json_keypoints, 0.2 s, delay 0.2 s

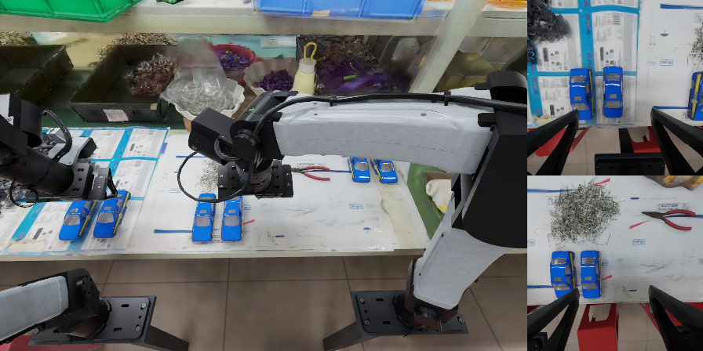R 219 -5 123, 35 -1 -94, 1 -100 1, 96. L 221 356 112, 32 -1 -95, 1 -100 2, 97. Camera -92 -7 552, 63 -3 -77, -2 -100 2
{"right": {"points": [176.7, -3.6, 235.1, 218.3, 53.3, 122.1, 220.0, -62.4, 123.7]}, "left": {"points": [183.0, 357.6, 226.1, 222.2, 297.4, 113.6, 220.8, 414.5, 111.4]}}

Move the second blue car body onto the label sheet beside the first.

{"right": {"points": [176.7, -3.5, 235.4, 218.2, 53.8, 122.4, 219.9, -62.3, 123.9]}, "left": {"points": [182.5, 357.7, 233.0, 223.1, 297.4, 120.8, 221.9, 415.6, 119.1]}}
